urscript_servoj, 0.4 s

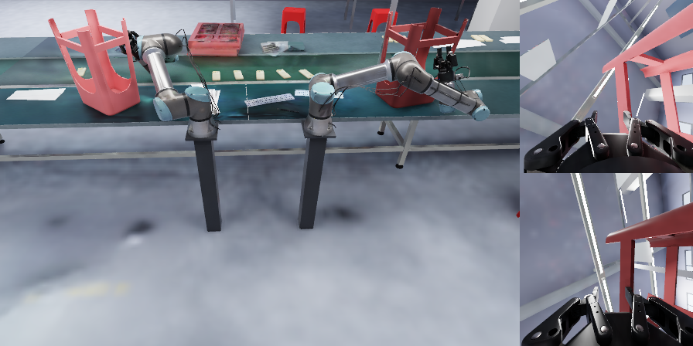R joints -7 -18 41 -308 -65 25, 173 -938 1109, 44 18 88, 86 21 -47, 58. L joints 111 -23 52 -308 -62 34, 470 761 1111, -28 40 87, -73 50 -47, 57. Camera -1540 59 1745, 77 -3 -64, -4 -100 0
servoj([-0.1142, -0.3140, 0.7186, -5.3678, -1.1422, 0.4322]) # right
rq_move(87) # right
servoj([1.9337, -0.3981, 0.9159, -5.3711, -1.0780, 0.6004]) # left
rq_move(88) # left

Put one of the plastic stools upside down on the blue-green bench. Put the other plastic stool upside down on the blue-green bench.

servoj([-0.1558, -0.3143, 0.6738, -5.3653, -1.1305, 0.4834]) # right
rq_move(88) # right
servoj([1.8949, -0.3867, 0.8580, -5.3598, -1.0660, 0.6446]) # left
rq_move(90) # left
